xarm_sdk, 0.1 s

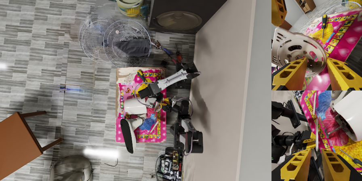R 200 -40 160, -27 43 -86, 82 -36 -44, 24. L 142 -25 60, 82 -40 -42, -58 -62 -53, 45. Camera 357 -47 1529, 0 -4 -100, -100 -4 0
right.set_servo_cartesian([200.2, -40.0, 159.6, -152.9, -14.7, 58.7])
right.set_gripper_position(214)
left.set_servo_cartesian([142.0, -25.2, 59.8, -128.1, -47.7, -86.2])
left.set_gripper_position(408)

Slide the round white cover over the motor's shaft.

right.set_servo_cartesian([197.5, -37.1, 151.5, -153.0, -14.2, 58.6])
right.set_gripper_position(213)
left.set_servo_cartesian([142.1, -25.2, 60.0, -128.1, -47.8, -86.2])
left.set_gripper_position(272)
